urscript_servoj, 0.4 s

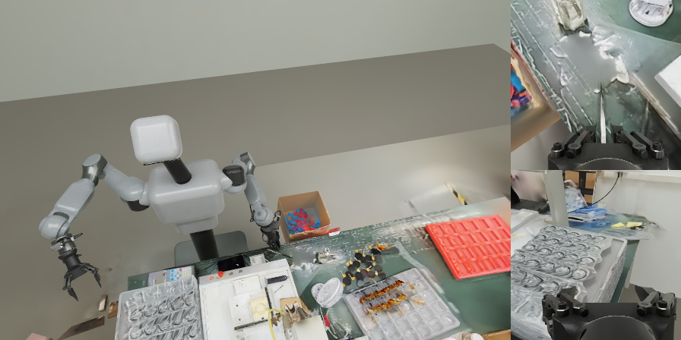R joints 41 -54 -65 124 56 -32 -50, 300 -449 360, 75 31 -58, 39 -92 1, 89. L joints 113 -76 -55 -134 -85 37 -65, 157 412 61, 26 30 -92, 82 -57 4, 22. Camera 775 141 1547, -63 14 -77, 22 98 0
servoj([0.7131, -0.9393, -1.1328, 2.1614, 0.9727, -0.5621, -0.8804]) # right
rq_move(0) # right
servoj([1.9648, -1.3295, -0.9615, -2.3377, -1.4810, 0.6458, -1.1373]) # left
rq_move(192) # left

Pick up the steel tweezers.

servoj([1.9517, -1.2674, -0.8989, -2.3322, -1.5320, 0.5770, -1.2375]) # left
rq_move(194) # left
